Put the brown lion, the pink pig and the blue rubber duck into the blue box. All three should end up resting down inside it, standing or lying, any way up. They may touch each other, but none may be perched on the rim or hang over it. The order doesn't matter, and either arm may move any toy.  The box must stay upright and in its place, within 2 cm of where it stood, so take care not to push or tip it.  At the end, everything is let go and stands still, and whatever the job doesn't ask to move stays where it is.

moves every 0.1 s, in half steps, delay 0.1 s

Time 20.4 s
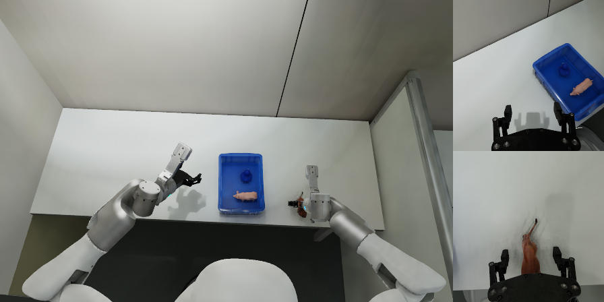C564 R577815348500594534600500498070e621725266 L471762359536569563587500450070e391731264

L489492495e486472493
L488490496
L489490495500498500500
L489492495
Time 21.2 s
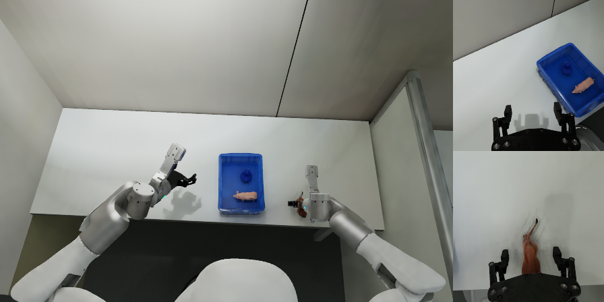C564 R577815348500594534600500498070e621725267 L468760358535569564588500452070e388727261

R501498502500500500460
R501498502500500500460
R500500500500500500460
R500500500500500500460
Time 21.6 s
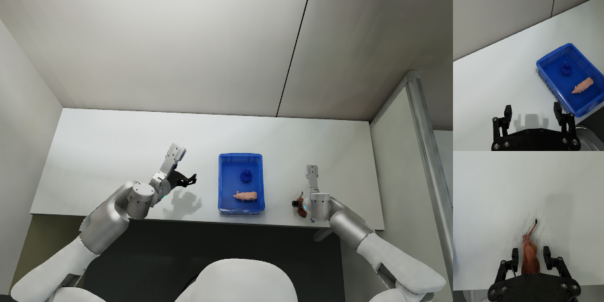C564 R577815349500594534600500498029e621724267 L468759358535569564588500452070e388727261

R500500500500500500472
R500500500500500500478
R500500500500500500479
R500500500500500500479
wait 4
R496454501502494499490
R494410502503488501490
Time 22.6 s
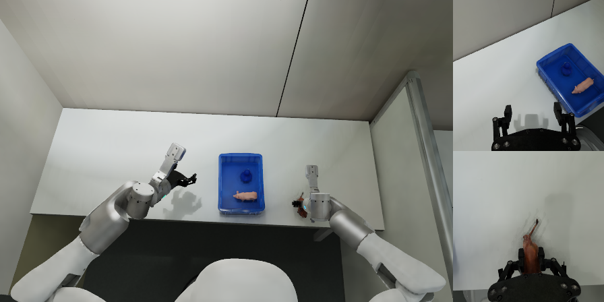C564 R577813348500594533600500500022e622723267 L468759358535569564588500452070e388727261

R471390517507478503490
R452400522506472501490
R434432524504474502490
R431458526505478504490
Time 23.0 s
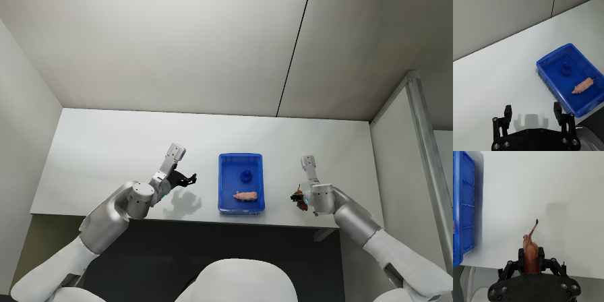C564 R568794351493593536599501517022e622718268 L468759358535569564588500452070e388727261

R434476524504480502490e474506529
R461484517503488501490e483506518
R457494514501488502490
R446500519503484501490
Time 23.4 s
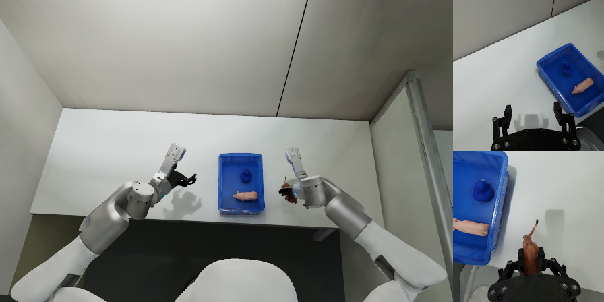C564 R558791355489592537596501527022e617718273 L468759358535569564588500452070e388727261

R427500524504480502490
R458500516501488502490
R459498515501488502490
R445498522503484501490
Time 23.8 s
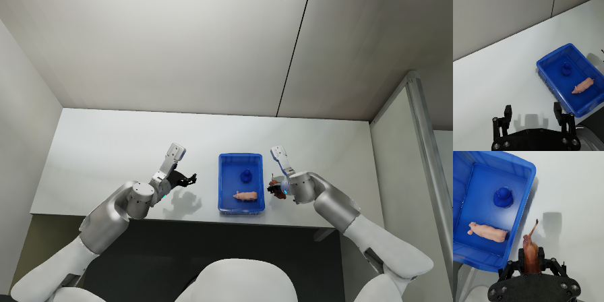C564 R548791359484592537593501538022e611718279 L468759358535569564588500452070e388727261

R426498523503480501490e455488537
R458500516501488502490e472482523
R463500517503488501490
R451504523503484501490
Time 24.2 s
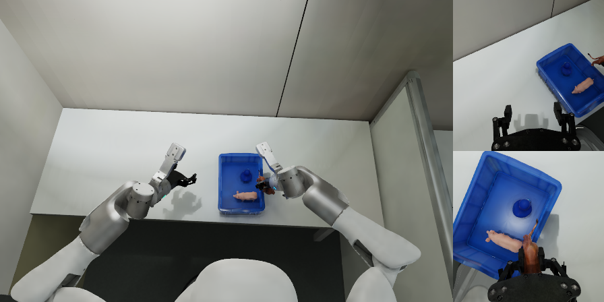C564 R537791363479591536588501548022e604717284 L468759358535569564588500452070e388727261

R428504521503480501490
R461502517502490499490
R462512515501488502490
R451524520503484501490e454490521
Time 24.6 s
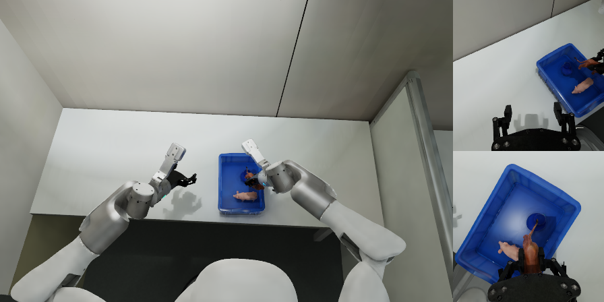C564 R525792366474590535582501558022e596717288 L468759358535569564588500452070e388727261

R440528518503482501490e442490524
R454540518504480499490
R469550518503482501490
R483542507500490500490
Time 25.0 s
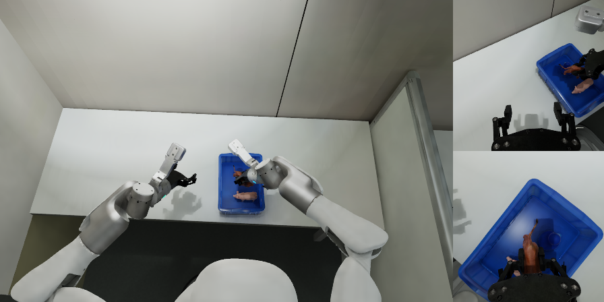C564 R514799370468589533572501569022e587717292 L468759358535569564588500452070e388727261

R492536503499492498490
R497536502502490499490
R497538499502492499490
R502524499
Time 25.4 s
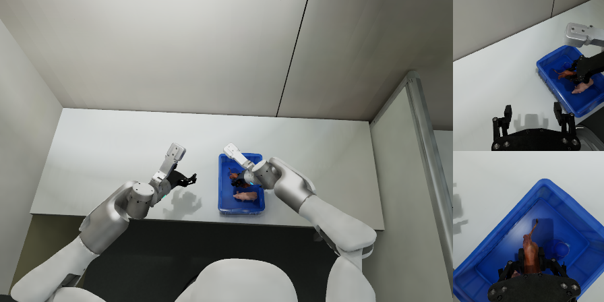C564 R513806371466589532568500573022e583719293 L468759358535569564588500452070e388727261

R500520500500496500490
R500520500
R502522496500496500490
R501518497
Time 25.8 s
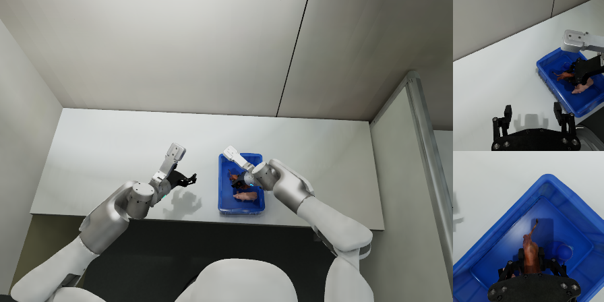C564 R512809370465588531566500575022e582721293 L468759358535569564588500452070e388727261

R503518501500496500490
R502518499
R502516499500496500490
R501510497
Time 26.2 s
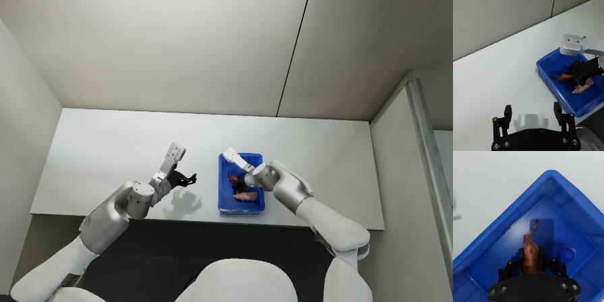C564 R512812371464588531565500576022e581722293 L468759358535569564588500452070e388727261

R502506499
hold
hold
hold
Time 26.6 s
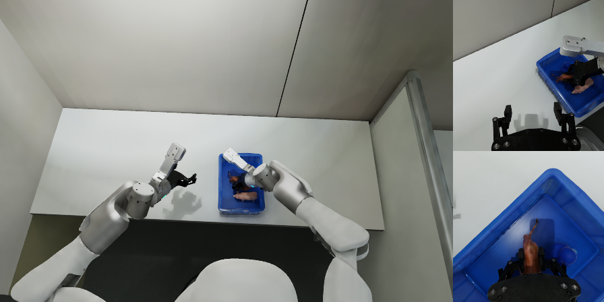C564 R513812370464588531564500577022e580722293 L468759358535569564588500452070e388727261

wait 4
R500500500500500500516
R500500500500500500516
R500500500500500500514
hold
hold
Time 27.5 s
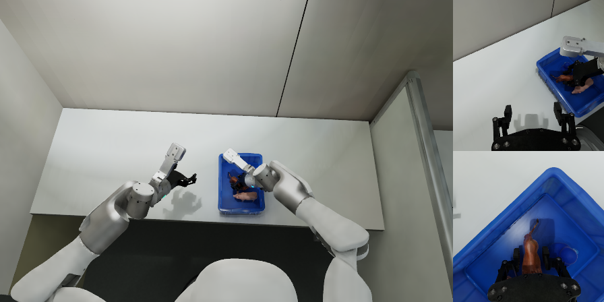C564 R513812371464588531564500577036e581721293 L468759358535569564588500452070e388727261

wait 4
R500464500
R500428500
R506402501
R511404495
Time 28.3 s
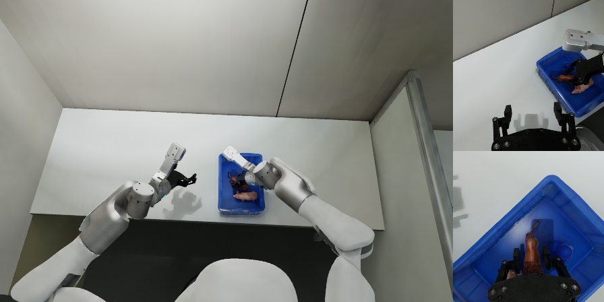C564 R513802370464588530564500577036e585716292 L468759358535569564588500452070e388727261

R518408488
R522408486
R514444493
R504478499
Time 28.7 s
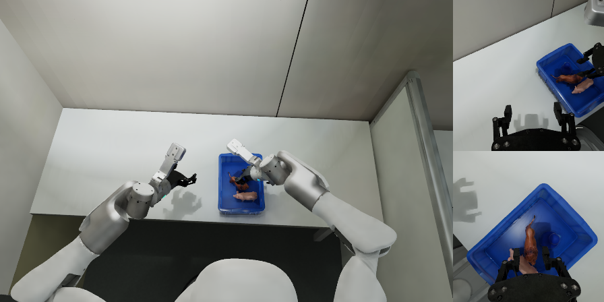C564 R516786367464588531564500577036e591709291 L468759358535569564588500452070e388727261

hold
R503498501
R504498502
hold
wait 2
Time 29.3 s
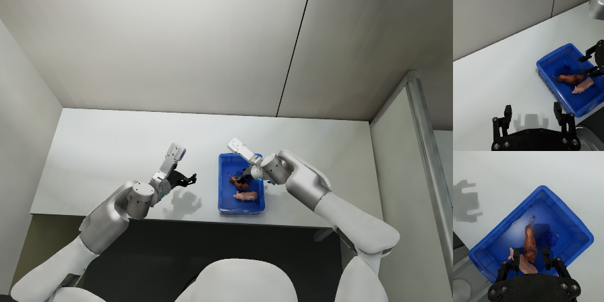C564 R516786367464588530564500577036e592708291 L468759358535569564588500452070e388727261

hold
hold
hold
hold
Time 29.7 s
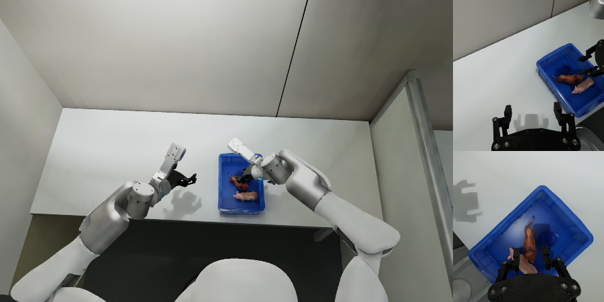C564 R516786367464588531564500577036e592708291 L468759358535569564588500452070e388727261

hold
hold
hold
hold
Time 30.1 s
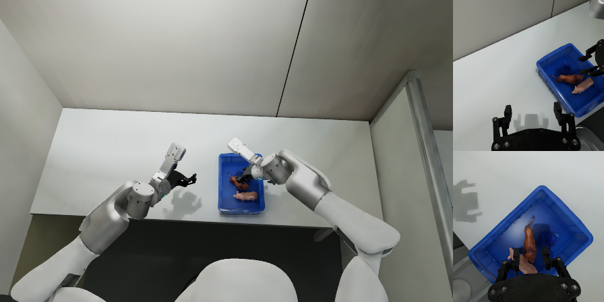C564 R516786367464588531564500577036e592708291 L468759358535569564588500452070e388727261

hold
hold
hold
hold
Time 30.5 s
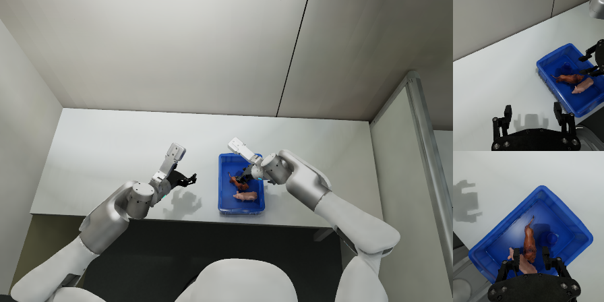C564 R516786367464588531564500577036e592708291 L468759358535569564588500452070e388727261

done
